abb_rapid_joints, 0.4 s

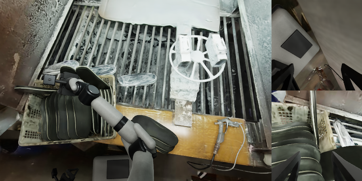R joints -33 8 -38 -96 -4 35 -50, 579 164 277, 21 79 -58, 97 -10 21, 48. L joints 9 60 -66 -76 119 -6 -23, 146 233 -183, 42 -41 -81, 66 -47 58, 74. Torso joints 685. Base. Camera 273 -202 939, 37 1 -93, -4 -100 -2
T_ROB_R: MoveAbsJ [-33.4,7.7,-38.0,-95.5,-4.0,34.9,-49.9], vmax, fine, tool0;
T_ROB_R: g_MoveTo 48.2;
T_ROB_L: MoveAbsJ [8.9,59.6,-65.6,-76.3,119.0,-5.6,-22.8], vmax, fine, tool0;
T_ROB_L: g_MoveTo 74.4;
Set_torso [685.1];
Set_base [0.0,0.0,0.0];

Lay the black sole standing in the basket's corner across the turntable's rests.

T_ROB_R: g_MoveTo 47.5;
T_ROB_L: g_MoveTo 73.9;
Set_base [13.8,13.4,1.4];
